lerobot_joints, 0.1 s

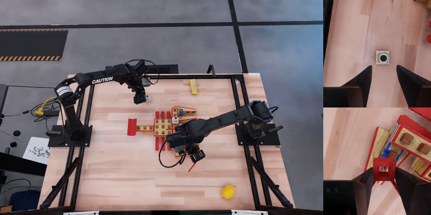R joints 14 110 90 -70 0 -13, -83 -114 111, 0 -1 -100, 90 44 0, 29. L joints 36 108 79 -43 9 25, 221 112 88, 6 -33 -94, -99 -16 -1, 36. Camera -301 15 1024, 42 0 -91, -1 -100 0
{"right_j1.pos": 13.6, "right_j2.pos": 110.1, "right_j3.pos": 89.9, "right_j4.pos": -70.0, "right_j5.pos": 0.0, "right_j6.pos": -12.7, "right_grip.pos": 37, "left_j1.pos": 36.0, "left_j2.pos": 107.6, "left_j3.pos": 78.7, "left_j4.pos": -43.3, "left_j5.pos": 9.1, "left_j6.pos": 25.3, "left_grip.pos": 46}

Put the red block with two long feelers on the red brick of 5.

{"right_j1.pos": 11.3, "right_j2.pos": 109.8, "right_j3.pos": 90.7, "right_j4.pos": -70.9, "right_j5.pos": -0.1, "right_j6.pos": -11.7, "right_grip.pos": 0, "left_j1.pos": 36.0, "left_j2.pos": 107.6, "left_j3.pos": 78.7, "left_j4.pos": -43.3, "left_j5.pos": 9.1, "left_j6.pos": 25.3, "left_grip.pos": 46}
